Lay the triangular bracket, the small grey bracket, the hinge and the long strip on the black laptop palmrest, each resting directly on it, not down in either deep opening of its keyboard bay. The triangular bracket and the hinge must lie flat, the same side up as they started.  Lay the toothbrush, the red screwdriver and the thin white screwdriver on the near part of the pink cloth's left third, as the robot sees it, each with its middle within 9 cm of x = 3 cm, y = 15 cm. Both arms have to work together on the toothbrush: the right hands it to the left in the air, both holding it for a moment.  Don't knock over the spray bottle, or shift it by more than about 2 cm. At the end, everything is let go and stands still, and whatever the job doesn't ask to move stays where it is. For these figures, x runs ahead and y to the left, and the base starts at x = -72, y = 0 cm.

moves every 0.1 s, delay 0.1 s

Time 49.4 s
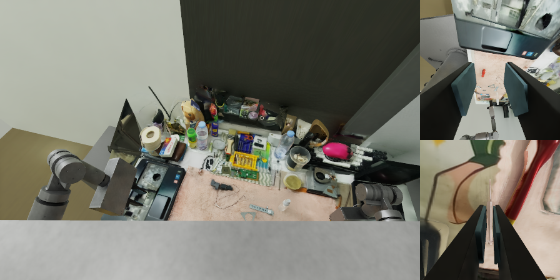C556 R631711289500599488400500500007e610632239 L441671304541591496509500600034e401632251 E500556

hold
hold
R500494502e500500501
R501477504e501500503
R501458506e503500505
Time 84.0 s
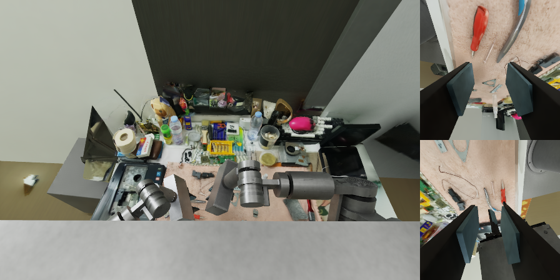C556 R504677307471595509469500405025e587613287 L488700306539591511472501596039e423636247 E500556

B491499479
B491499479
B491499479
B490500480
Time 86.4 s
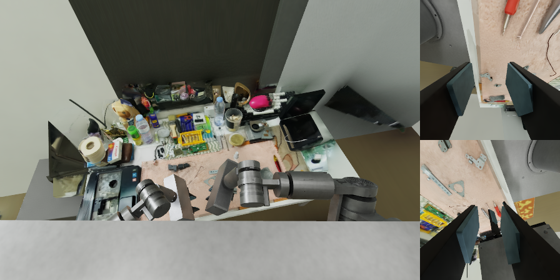C555 R501676311471595509470500405025e584612292 L486699310539591511472501596039e421634250 E500556

B490501480
B490500480
B490500479
B490500479
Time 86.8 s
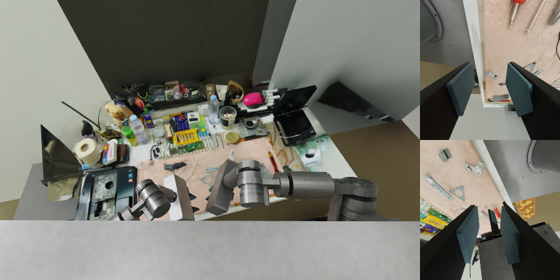C555 R499673313471595509468500405025e582609293 L484696312539591511473501596039e418632253 E500556

B490501479
B491501479
B491501480
B491501480
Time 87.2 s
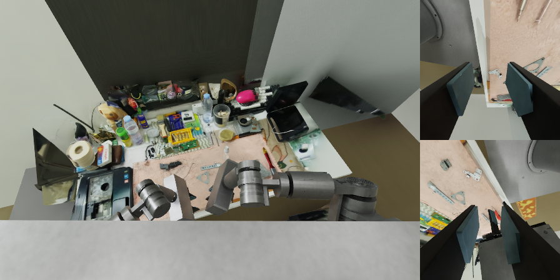C556 R504674307471595509469500405025e587610287 L489697307539591511472501596039e423633247 E500556

B490501479
B490501480
B490501479
B490501479
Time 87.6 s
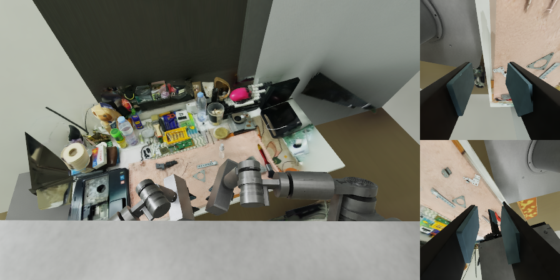C556 R499672308471595509469500405025e582608288 L484695307539591511472501596039e419630247 E500556

B490501479
B490500479
B491500480
B491500480
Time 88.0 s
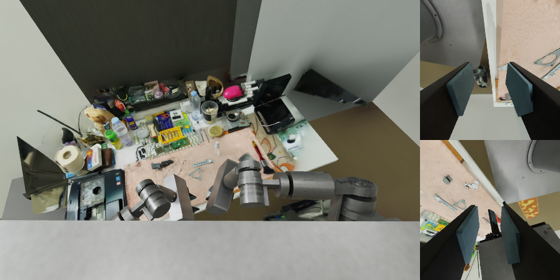C556 R504676312471595509469500405025e587612292 L489699311539591511472501596039e423635252 E500556

B491501480
B490501479
B490501479
B490501479
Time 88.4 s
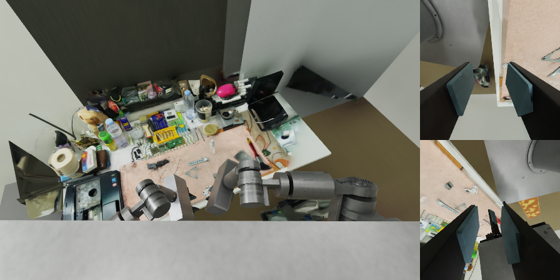C555 R505675309471595509469500405025e588611289 L489698308539591511472501596039e424633248 E500556

B490501480
B490501480
B490500480
B491500479
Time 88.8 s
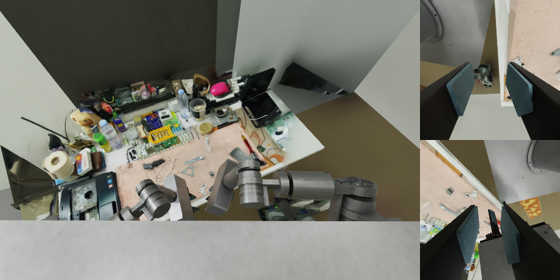C556 R502676307471595509468500405025e585611287 L486698306539591511473501596039e420634247 E500556

B491500479
B491501479
B490501480
B490501480
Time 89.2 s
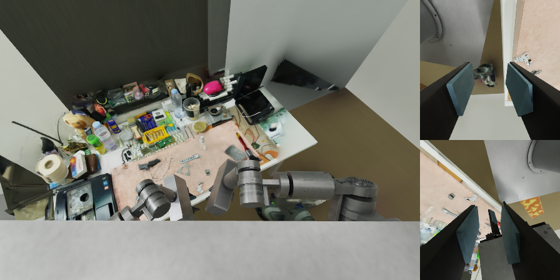C556 R502674307471595509469500405025e585610287 L487697306539591511472501596039e421633247 E500556

B490500480
B494498479
B498496479
B501494479
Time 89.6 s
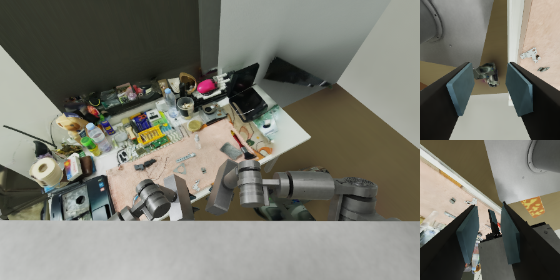C556 R503675308471595509469500405025e586611289 L487698307539591511472501596039e422634248 E500556

B503493480
B503492480
B503492480
B504492479
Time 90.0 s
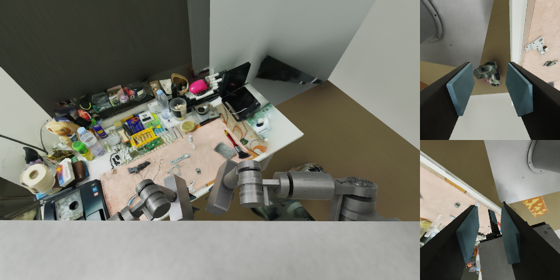C556 R504676308471595509469500405025e587612289 L488699307539591511472501596039e423635247 E500556

B504492479
B504492479
B504492479
B504492480
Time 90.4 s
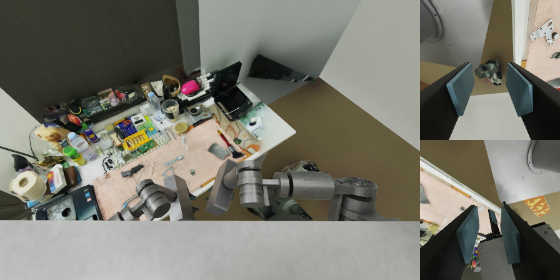C556 R503673309471595509468500405025e586609289 L487695308539591511473501596039e422631249 E500556

B504492480
B504492480
B503492480
B503491479
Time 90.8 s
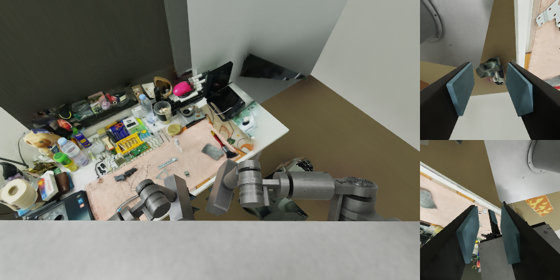C556 R500678306471595509468500405025e583614285 L485701305540591511473501596039e419637245 E500556

B503491479
B504491479
B504492479
B504492480
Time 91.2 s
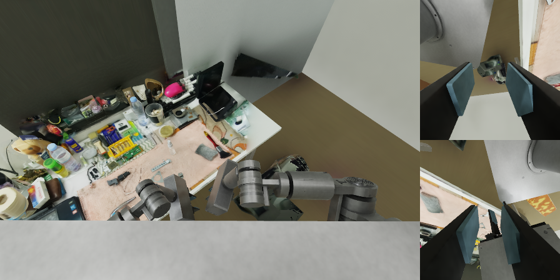C557 R504676307471595509469500405025e587612288 L488699306539591511472501596039e423635246 E500556

B504492480
B504492480
B504492479
B504492479
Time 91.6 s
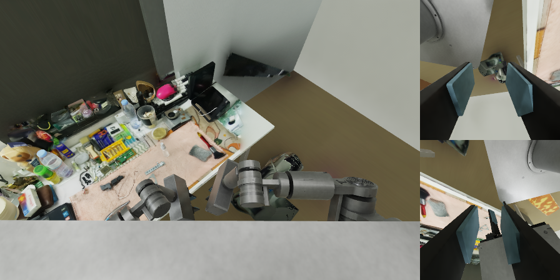C556 R502676309471595509468500405025e585612288 L486699308539591511473501596039e420635248 E500556

B504491479
B503491479
B503491480
B503492480
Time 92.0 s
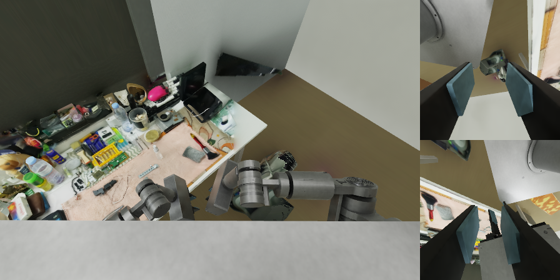C556 R501670310471595509469500405025e584606290 L486693309539591511472501596039e421628249 E500556

B504492480
B504492480
B504492479
B504492479
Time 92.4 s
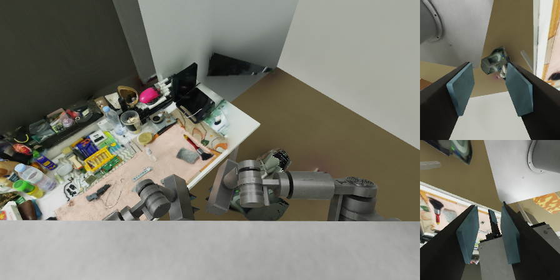C556 R506675308471595509469500405025e589611288 L490698307539591511472501596039e424634247 E500556

B504492479
B504491480
B503494485
B502496491
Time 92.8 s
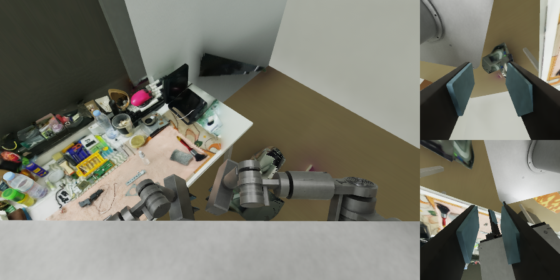C556 R503675309471595509469500405025e586611289 L487698308539591511472501596039e422634248 E500556

hold
hold
hold
hold
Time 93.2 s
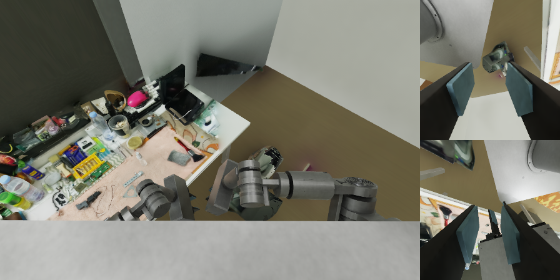C556 R502676307471595509470500405025e585612288 L487699306539591511472501596039e421635247 E500556

L489504506500499502500e497500504
L461514523498495507500e490499516
L429521543496489512500e482497530
L403519557496484514500e475493539
L391509561495481513500e471489543
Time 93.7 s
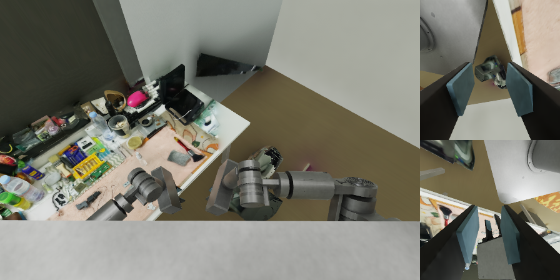C556 R502676307471595509470500405025e585612288 L471704315530595511464501593039e418634252 E500556

L392497557495479510500e471484544
L406488549496480507500e474483539
L429485536497483504500e480484531
L458488522499489501500e487490518
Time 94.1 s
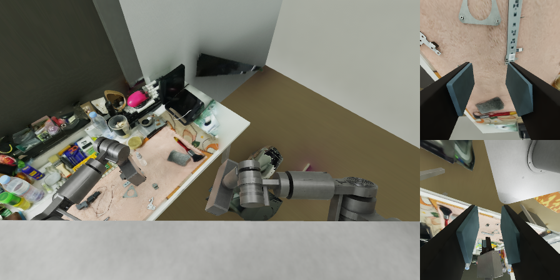C556 R502676307471595509470500405025e585612288 L422704341511599509435500576039e405627271 E500556

L485495509500496500500e495496506
L497499501
hold
hold
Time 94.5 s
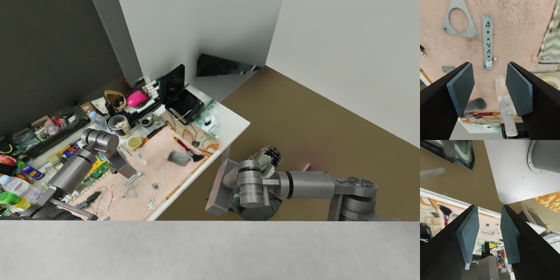C556 R502676307471595509470500405025e585612288 L415702344509599508429501571039e402625275 E500556

hold
L500510500e500500501
L500530498e501499502
L498543494e502499502
L497534493e501499502
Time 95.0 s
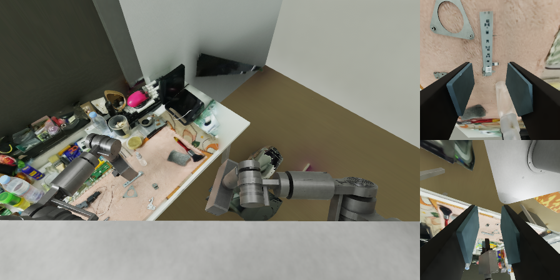C556 R502676307471595509470500405025e585612288 L415708344509599509429500570039e402625275 E500556

L498514496e500500500
L499503499
L500500500
hold
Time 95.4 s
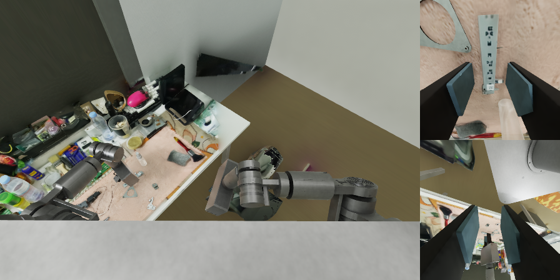C556 R502676307471595509470500405025e585612288 L413717342509599508429501571039e403624276 E500556

hold
L502500501
L503501501
L503501502
L502500501500501500500
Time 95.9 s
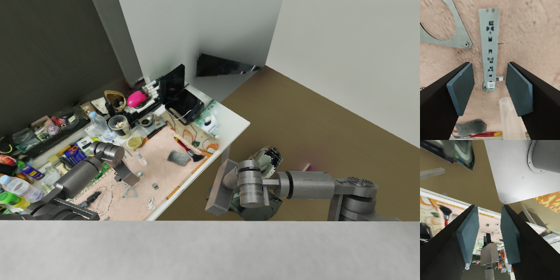C556 R502676307471595509470500405025e585612288 L414717342509599508429501571039e403624276 E500556

L502500501
Le508500500
L500501501e509500499
L501502500
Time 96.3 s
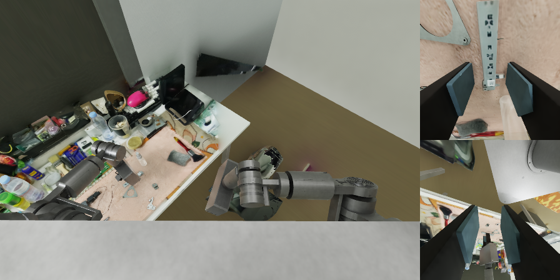C556 R502676307471595509470500405025e585612288 L415717343509599508430500572039e405624277 E500556

L500503500
L500502500
L501502500
L500502500
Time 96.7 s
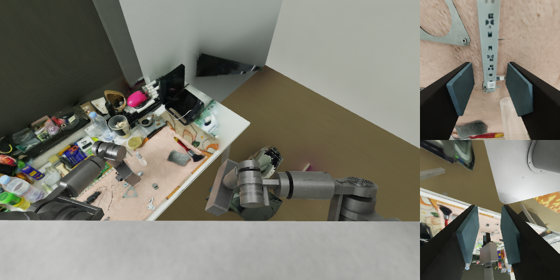C556 R502676307471595509470500405025e585612288 L415717343509599508430501571039e406624277 E500556

L500502500
L500502500
L500502500
L500502500
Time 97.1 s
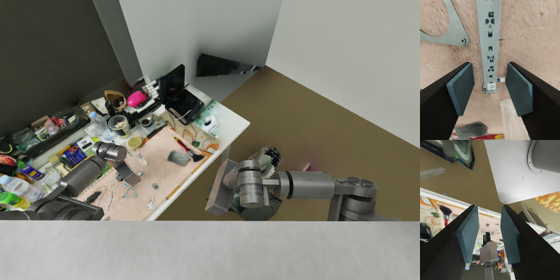C556 R502676307471595509470500405025e585612288 L415718343509599508430501571039e406623278 E500556

hold
hold
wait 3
L500501500
L500502500
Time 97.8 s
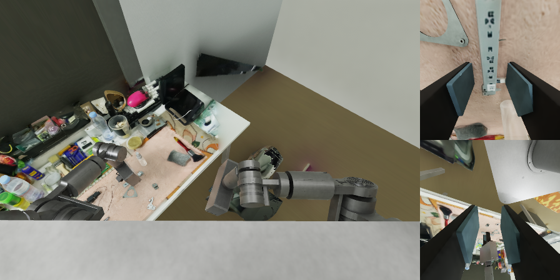C556 R502676307471595509470500405025e585612288 L415719343509599508430501571039e406623278 E500556

hold
L500501500500500500495
L500501500500500500495
L500500500500500500493
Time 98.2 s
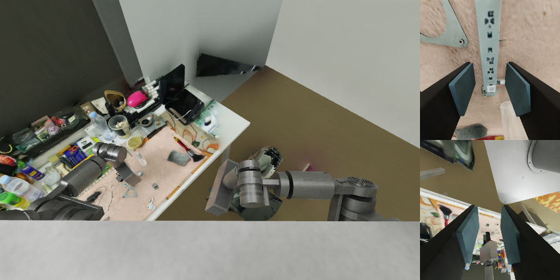C556 R502676307471595509470500405025e585612288 L415719343509599508430501571037e406623278 E500556

L500500500500500500493
L500501500500500500493
L500501500500500500493
L500500500500500500493
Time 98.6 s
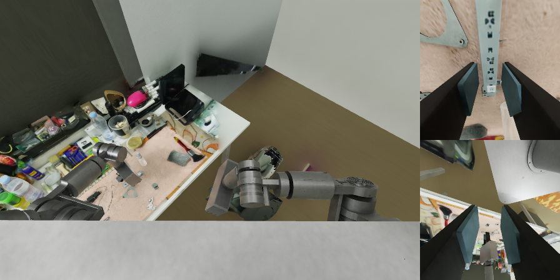C556 R502676307471595509470500405025e585612288 L415719343509599508430501571027e406623278 E500556

L500500500500500500493
L500500500500500500493
L500500500501500500493
L500501500500500500493
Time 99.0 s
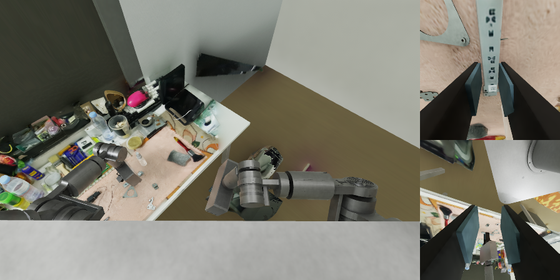C556 R502676307471595509470500405025e585612288 L415719343509599508430501571020e406623278 E500556

L500501499500500500495
L500500501501500500495
L500497500500500500506
L500494500
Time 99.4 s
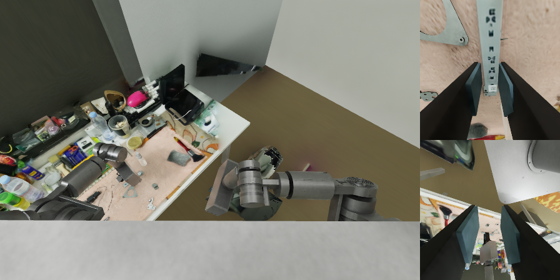C556 R502676307471595509470500405025e585612288 L415719343509599509430500571020e406623278 E500556

L500494500
L500493500
L500490500
L500488500
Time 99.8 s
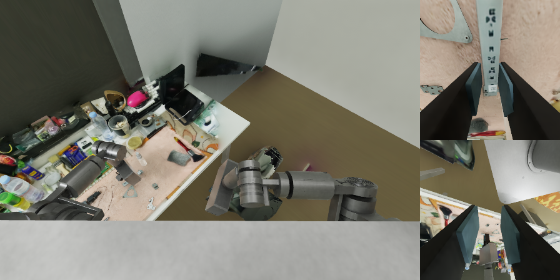C556 R502676307471595509470500405025e585612288 L416716343509599508430501572020e406624277 E500556

L500487501
L500486501e506502496
L500487500e507502496
L501493500
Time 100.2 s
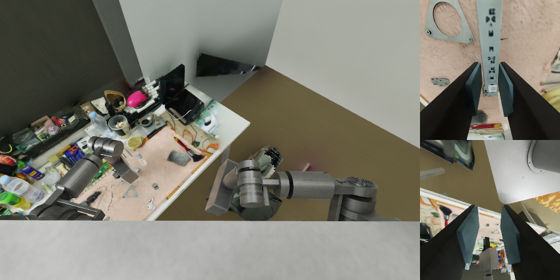C556 R502676307471595509470500405025e585612288 L415710343509599508430500572020e407625275 E500556

hold
hold
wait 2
L500493501e500501500
L500478501e500501498
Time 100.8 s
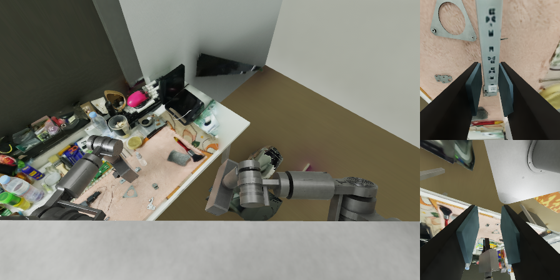C556 R502676307471595509470500405025e585612288 L415708343509599508430500572020e407625274 E500556

L499467501e500502497
L499474500e500502498
L500490500e500501499
hold
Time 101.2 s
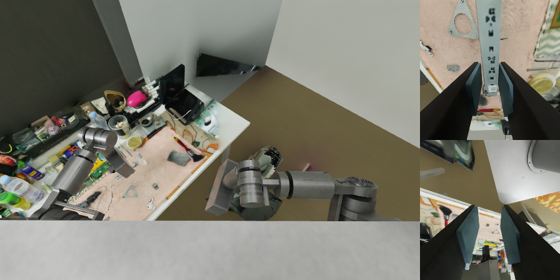C556 R502676307471595509470500405025e585612288 L415698343509599509430500571020e407626273 E500556

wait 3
L498500500500499500500e500500500
L491500499500495499500e499501498
L482501498500491498500e498502496
L474501496500487498500e498503494
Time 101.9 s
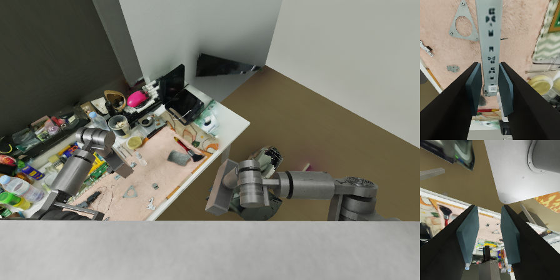C556 R502676307471595509470500405025e585612288 L412698343510599509427501569020e407626272 E500556

L467501493500483498500e497504492
L459503489500479498500e497504490
L452503484500477498500e497504489
L448503478500475498500e497505488
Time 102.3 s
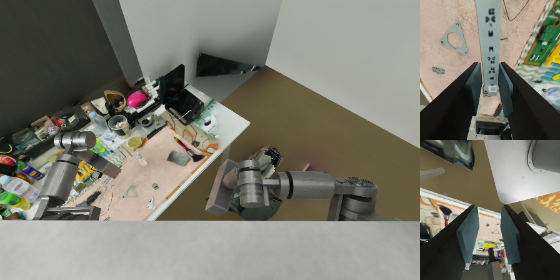C556 R502676307471595509470500405025e585612288 L397698339510599512411504546020e406627269 E500556

L445504472500472498500e498505487
L444504464500471498500e499504487
L444504457499471499500e500504487
L445504451499470500500e500504487
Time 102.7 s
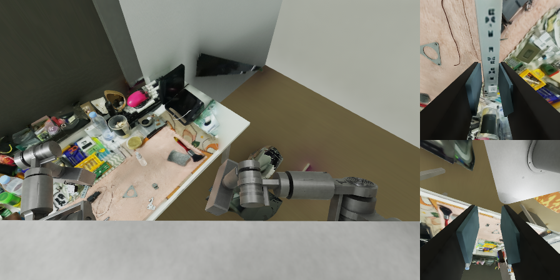C556 R502676307471595509470500405025e585612288 L376699328508598516401507510020e406629264 E500556

L449503446499471501500e501504487
L455502443498472501500e501503488
L462501442498473501500e501503490
L468501442498475501500e502502491
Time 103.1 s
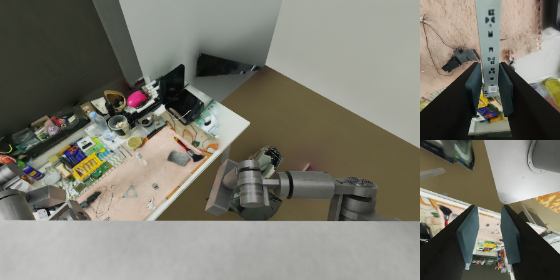C556 R502676307471595509470500405025e585612288 L351701302500599515408505461020e406631258 E500556

L475500445498478501500e502502492
L481499452498481502500e503502493
L486499460498484502500e502501495
L492499471499489501500e501501497
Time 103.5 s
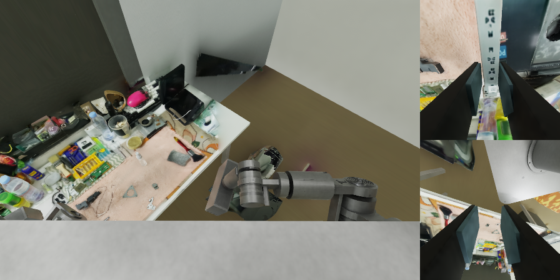C556 R502676307471595509470500405025e585612288 L341701279493599510425502434020e407631255 E500556

L496499484500494500500e500501498
L498500494e499500500
hold
hold
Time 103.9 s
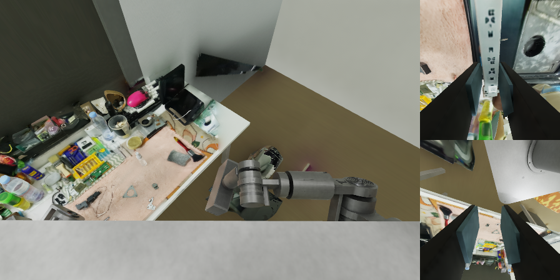C556 R502676307471595509470500405025e585612288 L339700273492599509431501428020e407631254 E500556

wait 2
L499508499e500500501
L498524496e500499504
L499534494e499499505
L502528496e499499504
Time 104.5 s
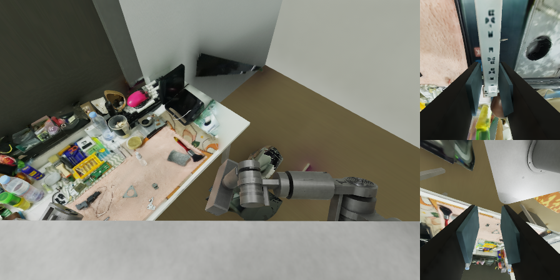C556 R502676307471595509470500405025e585612288 L338707271491599509431501427020e407631255 E500556

L502512498e500500502
L501502500
hold
hold
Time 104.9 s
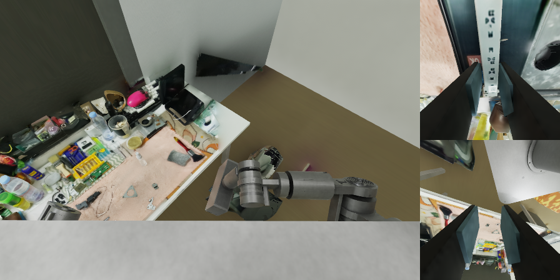C556 R502676307471595509470500405025e585612288 L338712271492599509432501427020e407631256 E500556

hold
L500500500500500500514
L500501500500500500511
hold
hold
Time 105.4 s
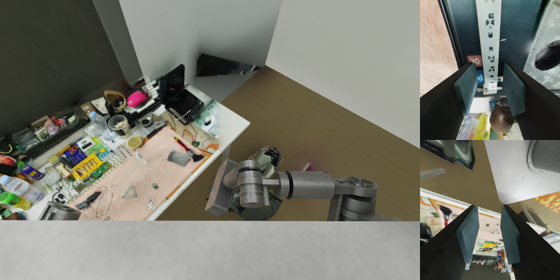C556 R502676307471595509470500405025e585612288 L338712271492599509431501427031e407631256 E500556

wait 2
L500496499
L500491499
L500488500500500500540e503494517
L500487500500500500540e502493522
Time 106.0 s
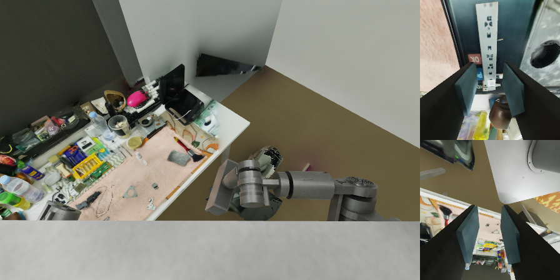C556 R502676307471595509470500405025e585612288 L338710270492599509431501427038e407630257 E500556

L500487503501499500527
L499487501500500500508
L500487500
L500493501e501496511
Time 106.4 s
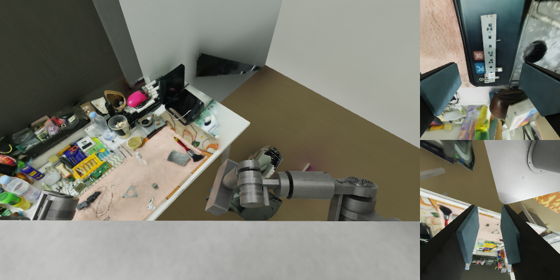C556 R502676307471595509470500405025e585612288 L339704270492599509431501427073e408628263 E500556

Le501496510
hold
hold
hold
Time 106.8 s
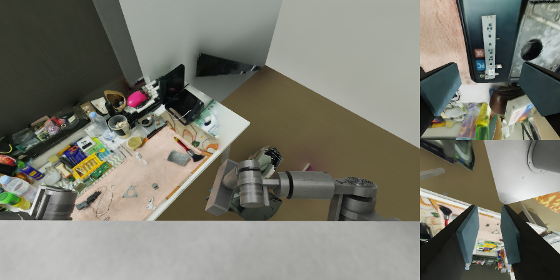C556 R502676307471595509470500405025e585612288 L339702270492599509431501427073e408627265 E500556

L501500502500502500500e501500500
L504501509499508500500e502501499
L509503519498516500500e504501498
L514504527498524499500e506501498
L520505534497530499500e506501498
